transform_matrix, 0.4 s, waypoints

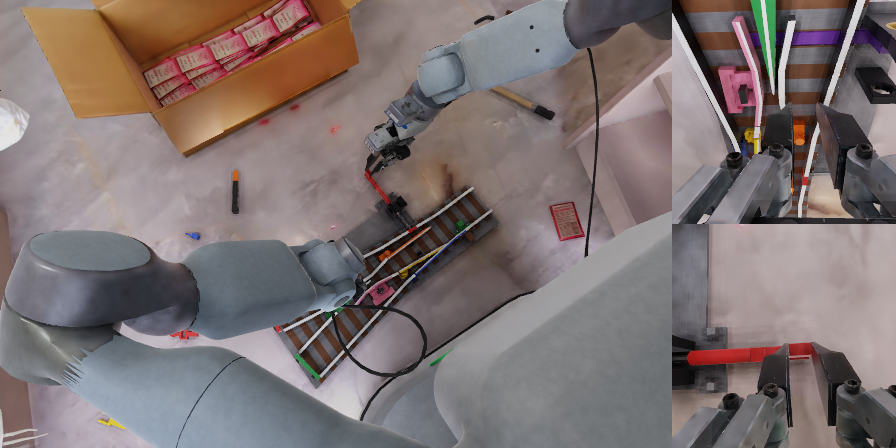R 437 -80 51, -3 50 -86, 100 6 0, 16. L 253 90 102, 1 -24 -97, 100 5 0, 16. Camera 151 199 1089, 21 -14 -97, -55 -84 0
right matrix: -0.054 0.998 -0.032 0.437 0.863 0.062 0.501 -0.080 0.502 -0.001 -0.865 0.051; gripper: 0.016
left matrix: -0.048 0.999 0.013 0.253 0.970 0.050 -0.236 0.090 -0.236 0.001 -0.972 0.102; gripper: 0.016

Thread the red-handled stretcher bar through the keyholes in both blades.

right matrix: -0.052 0.998 -0.035 0.432 0.864 0.062 0.499 -0.081 0.501 -0.004 -0.866 0.051; gripper: 0.000
left matrix: -0.048 0.999 0.013 0.253 0.970 0.050 -0.236 0.090 -0.237 0.001 -0.972 0.102; gripper: 0.017
